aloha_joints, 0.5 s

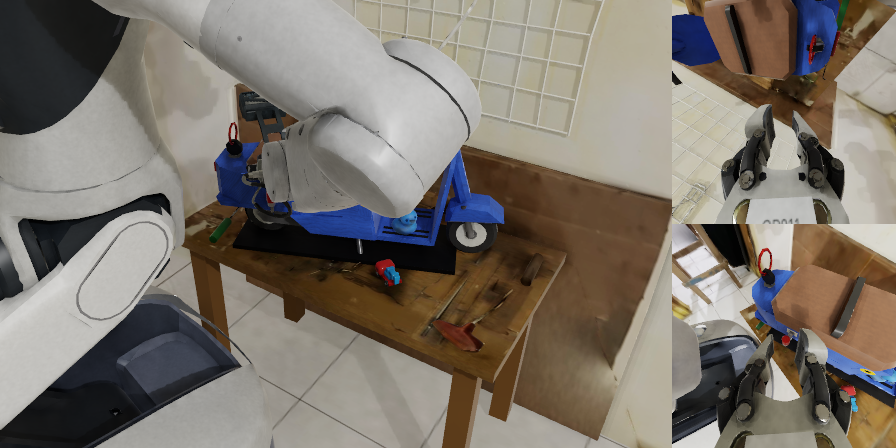R joints -51 -29 -8 -113 -49 2 -3, 280 -26 203, 34 83 -44, 93 -38 0, 29. L joints -33 -52 63 -124 72 -16 -10, 353 154 316, 24 -30 -93, -56 73 -38, 24. Camera -219 -780 684, 54 64 -55, 76 -65 0
[-0.571, -0.910, 1.103, -2.156, 1.262, -0.284, -0.183, 0.19, -0.885, -0.505, -0.144, -1.967, -0.849, 0.033, -0.047, 0.23]

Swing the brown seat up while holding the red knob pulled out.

[-0.336, -1.102, 0.930, -1.945, 1.178, -0.254, -0.244, 0.19, -1.099, -0.636, -0.115, -1.642, -0.920, 0.079, -0.483, 0.24]
